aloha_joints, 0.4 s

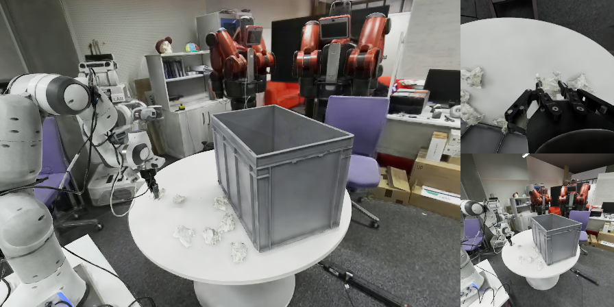R joints 10 20 15 -133 -15 153 46, 470 229 93, 2 -2 -100, 15 99 -2, 41. Camera 57 -757 742, 64 65 -41, 68 -73 -7
[0.180, 0.344, 0.256, -2.322, -0.258, 2.677, 0.801, 0.47]

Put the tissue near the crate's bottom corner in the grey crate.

[0.064, 0.083, 0.290, -2.352, -0.133, 2.544, 0.497, 0.01]
